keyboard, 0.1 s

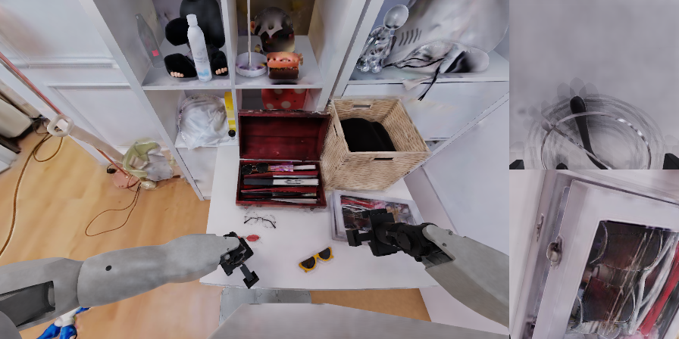R 362 627 166, 2 94 34, -14 -33 93, 80. L -66 777 100, -1 100 0, -79 -1 -61, 64. Base. Head 0 58. Camera 804, 0 85 53, 100 0 0

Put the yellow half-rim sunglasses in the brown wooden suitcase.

R> x1 L> s1
